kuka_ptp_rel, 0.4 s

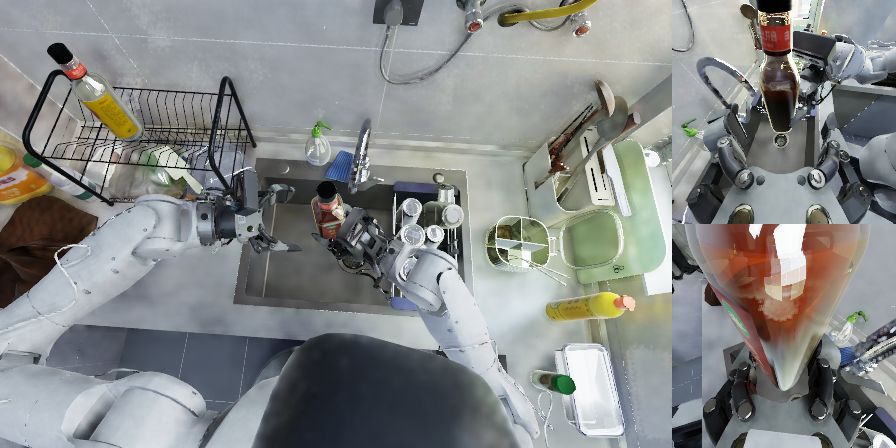R joints -52 -70 48 -108 -44 -22 36, 403 129 249, 26 95 -15, 96 -27 0, 70. L joints 113 -11 -115 -124 13 -37 -9, 368 168 322, 40 -89 -20, -91 -41 0, 103. Camera 185 38 931, 31 9 -95, 28 -96 0

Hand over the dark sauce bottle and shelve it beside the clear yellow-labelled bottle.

R: PTP_REL {A1 -0.20, A2 -1.79, A3 -1.51, A4 -0.20, A5 -1.84, A6 1.68, A7 0.11}
R: GRIP(29.8)
L: PTP_REL {A1 -0.83, A2 3.02, A3 2.12, A4 -0.17, A5 0.06, A6 2.08, A7 2.73}
L: GRIP(103.6)
